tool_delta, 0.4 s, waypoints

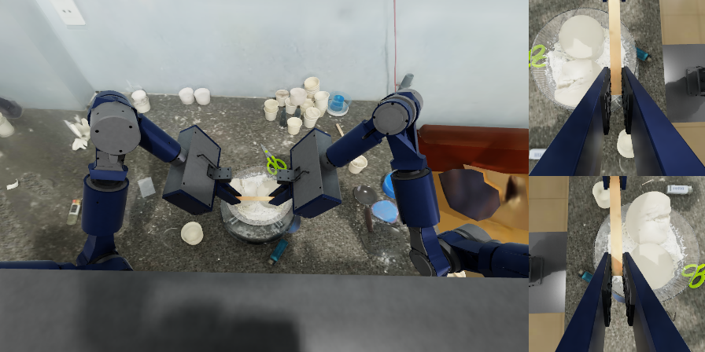R 36 520 274, -50 87 2, 2 -1 100, 8. L -63 521 276, 50 86 -1, -2 0 -100, 8. Base. Head 0 57. Camera 713, 1 84 54, 100 -2 0

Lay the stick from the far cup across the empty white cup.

R498500501500500500515 L500500500500500499492 B500500500 E500499
